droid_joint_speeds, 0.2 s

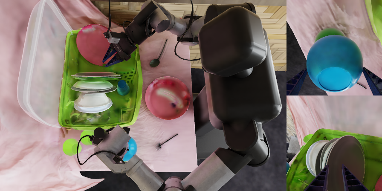R joints -19 -22 -11 -134 -46 81 -85, 460 -159 280, 78 46 -43, 42 -89 -20, 26. L joints -65 51 -48 -87 77 94 63, 406 184 131, -2 -6 -100, -34 -94 7, 103. Camera 320 284 1261, -1 -28 -96, -100 5 0

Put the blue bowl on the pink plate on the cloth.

[0.15, -0.03, -0.11, -0.10, -0.54, 0.21, 0.02, 0.75, 0.16, 0.25, 0.32, -0.07, 0.48, -0.03, 0.19, 0.39]
